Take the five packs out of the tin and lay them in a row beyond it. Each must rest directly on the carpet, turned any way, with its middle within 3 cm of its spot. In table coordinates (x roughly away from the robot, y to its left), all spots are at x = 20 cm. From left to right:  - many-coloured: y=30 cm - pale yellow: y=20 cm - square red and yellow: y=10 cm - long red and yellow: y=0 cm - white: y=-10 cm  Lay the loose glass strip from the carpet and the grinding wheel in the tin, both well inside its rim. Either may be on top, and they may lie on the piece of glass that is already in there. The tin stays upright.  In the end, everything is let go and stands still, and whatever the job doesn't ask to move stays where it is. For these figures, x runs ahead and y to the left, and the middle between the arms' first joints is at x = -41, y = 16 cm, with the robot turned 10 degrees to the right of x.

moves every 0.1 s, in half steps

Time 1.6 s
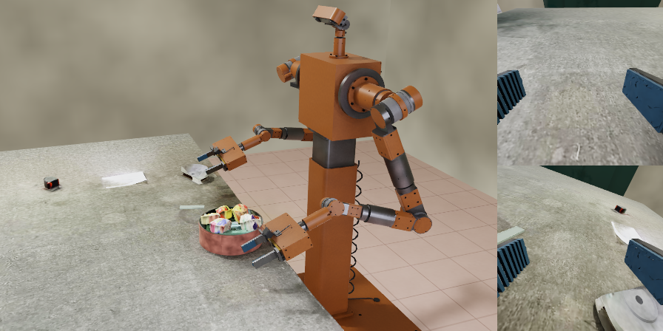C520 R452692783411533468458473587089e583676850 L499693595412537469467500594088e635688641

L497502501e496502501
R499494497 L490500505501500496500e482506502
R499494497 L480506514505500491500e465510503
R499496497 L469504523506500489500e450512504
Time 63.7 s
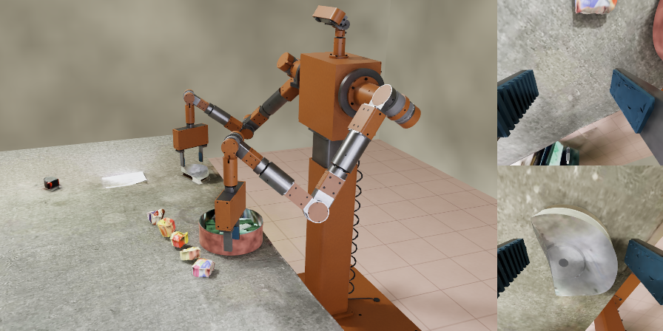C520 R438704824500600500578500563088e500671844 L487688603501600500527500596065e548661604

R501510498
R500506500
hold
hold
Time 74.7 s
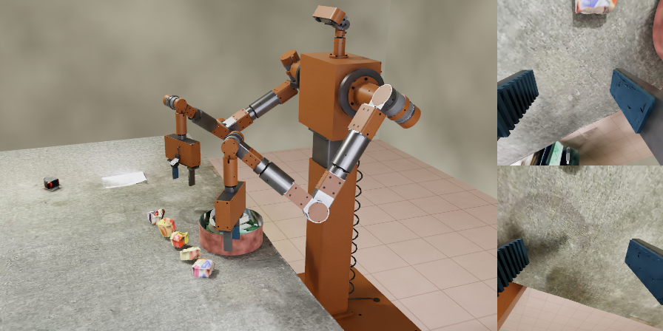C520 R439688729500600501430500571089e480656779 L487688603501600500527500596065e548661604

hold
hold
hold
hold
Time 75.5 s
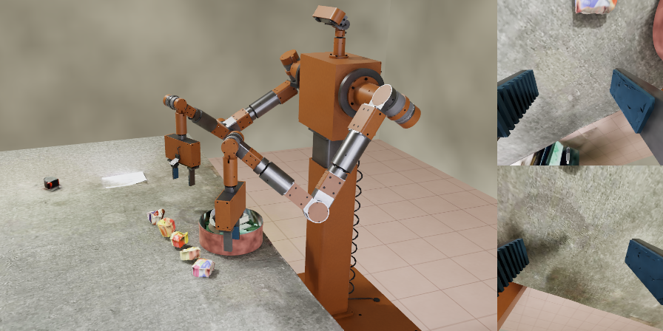C520 R439688729500600501430500571089e480656779 L487688603501600500527500596065e548661604

done
